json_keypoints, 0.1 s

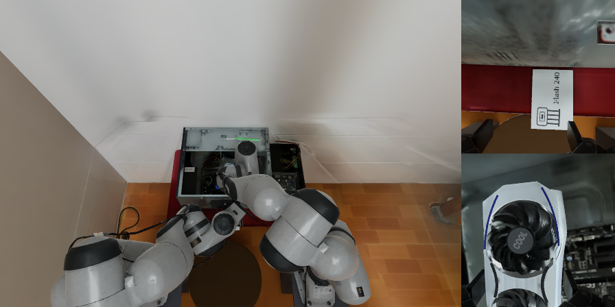R 419 -43 51, 10 0 -99, -97 22 -10, 89. L 177 39 67, 24 0 -97, 1 -100 0, 89. Camera -89 17 1222, 48 0 -88, 0 -100 0
{"right": {"points": [406.8, -42.4, 170.0, 472.4, -54.4, 56.2, 366.1, -30.8, 45.1]}, "left": {"points": [148.3, 38.5, 183.7, 177.6, -15.9, 67.3, 176.7, 93.0, 67.1]}}

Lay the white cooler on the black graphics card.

{"right": {"points": [408.6, -42.4, 161.0, 474.7, -56.9, 47.8, 368.2, -34.5, 35.7]}, "left": {"points": [148.2, 38.4, 183.6, 177.5, -16.1, 67.2, 176.6, 93.3, 67.1]}}
